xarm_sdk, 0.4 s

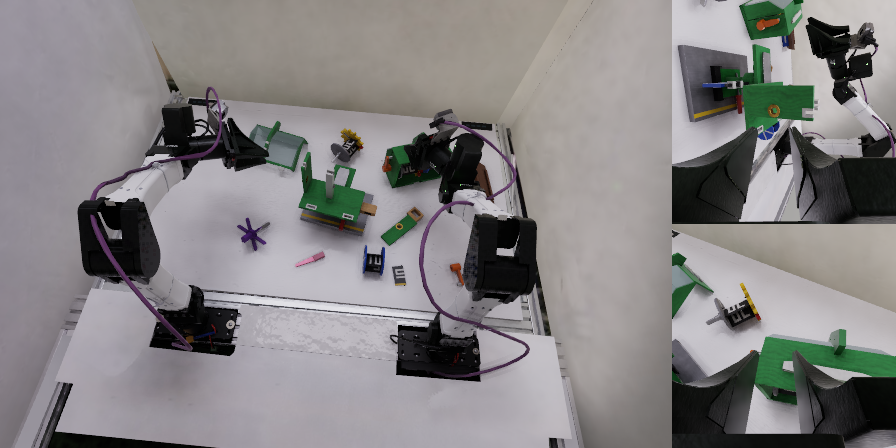R 491 -208 185, 83 54 -16, 54 -84 -7, 34. L 378 177 228, 47 -83 -28, -8 -36 93, 33. Camera -161 -50 922, 47 3 -88, 10 -99 2
right.set_servo_cartesian([491.5, -207.7, 185.3, -156.7, -79.7, 9.6])
right.set_gripper_position(327)
left.set_servo_cartesian([377.7, 177.3, 227.6, 106.9, -13.9, 25.3])
left.set_gripper_position(323)

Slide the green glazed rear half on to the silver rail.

right.set_servo_cartesian([521.0, -239.8, 188.3, -175.6, -76.4, 20.8])
right.set_gripper_position(323)
left.set_servo_cartesian([377.5, 177.3, 227.6, 107.0, -14.0, 25.3])
left.set_gripper_position(331)
